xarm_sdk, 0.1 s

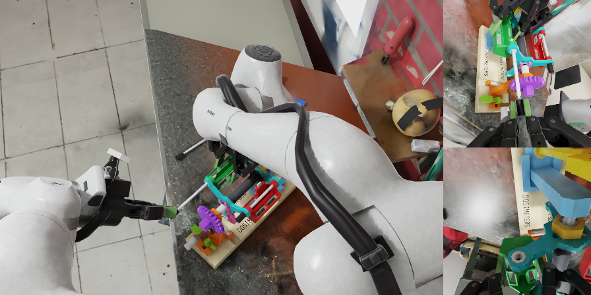R 548 -90 159, -15 23 -96, -85 -53 0, 45. L 463 59 196, -6 -85 -52, -59 -39 71, 12. Camera 2 62 1208, 50 -13 -86, -25 -97 0
right.set_servo_cartesian([547.5, -90.2, 159.2, 179.8, 16.0, -57.9])
right.set_gripper_position(437)
left.set_servo_cartesian([462.8, 59.2, 195.8, 126.5, -28.6, -23.7])
left.set_gripper_position(119)

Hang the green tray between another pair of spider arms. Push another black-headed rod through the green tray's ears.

right.set_servo_cartesian([547.6, -90.2, 159.3, 179.8, 16.1, -57.9])
right.set_gripper_position(50)
left.set_servo_cartesian([468.3, 53.0, 194.9, 126.3, -28.7, -23.7])
left.set_gripper_position(0)
